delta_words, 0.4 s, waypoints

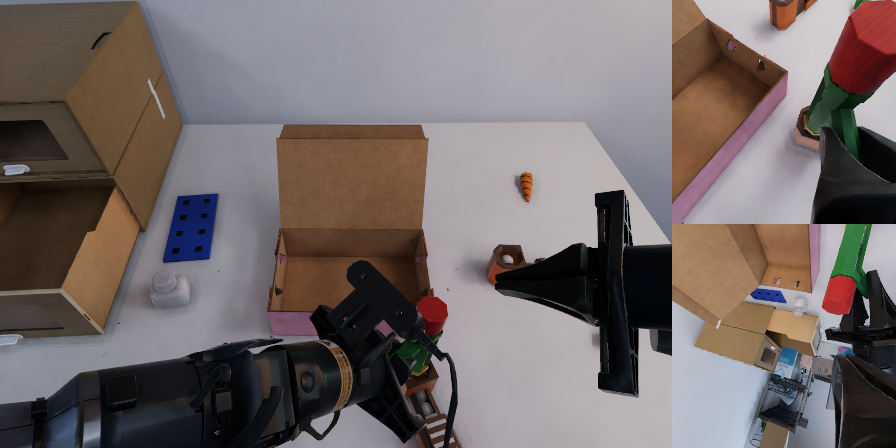R 146 291 181, -73 57 37, -22 33 -92, 0. L 60 427 176, 56 72 40, 59 0 -81, 17. Camera 575, -1 76 65, 100 1 0

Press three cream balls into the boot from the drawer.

R right 2 up 1 near 2 tipaway 41 ccw 31 tipright 22 L left 10 up 16 near 6 tipnear 13 ccw 12 tipright 5 close 15
